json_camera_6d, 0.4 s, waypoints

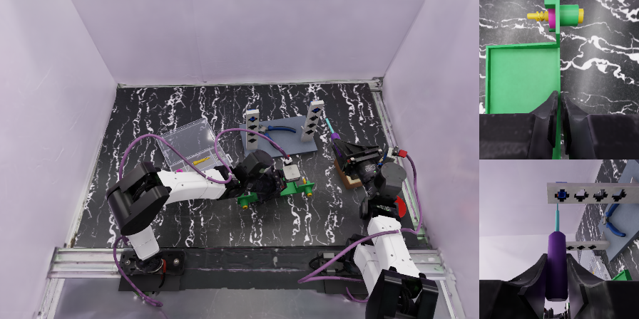R 292 -44 865, -25 -80 55, 8 55 83, 22. L 124 110 936, 77 19 60, 20 83 -52, 3. Camera 939, -2 -51 -86
{"right": {"position": [0.292, -0.044, 0.865], "rotation": [0.966, -0.248, 0.075, 0.076, 0.548, 0.833], "gripper": 0.022}, "left": {"position": [0.124, 0.110, 0.936], "rotation": [0.599, -0.528, -0.602, 0.204, 0.828, -0.523], "gripper": 0.003}}

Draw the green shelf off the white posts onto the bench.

{"right": {"position": [0.278, -0.055, 0.872], "rotation": [0.976, -0.199, 0.088, 0.034, 0.542, 0.840], "gripper": 0.000}, "left": {"position": [0.122, 0.122, 0.954], "rotation": [0.584, -0.533, -0.613, 0.237, 0.834, -0.499], "gripper": 0.000}}
